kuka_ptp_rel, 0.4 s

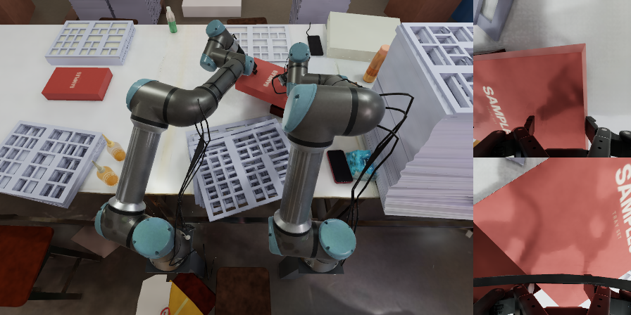R joints 85 -59 92 -150 -98 55, 760 -260 117, 43 -19 -88, 82 50 29, 72. L joints 69 -36 51 -127 -115 8, 849 -35 116, 16 -51 -84, 59 73 -33, 72. Camera -171 19 984, 51 1 -86, 1 -100 -1

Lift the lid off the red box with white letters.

R: PTP_REL {A1 1.90, A2 1.72, A3 -2.81, A4 1.36, A5 -0.84, A6 1.72}
L: PTP_REL {A1 1.69, A2 1.32, A3 -2.75, A4 2.20, A5 -0.61, A6 1.76}
L: GRIP(71.6)
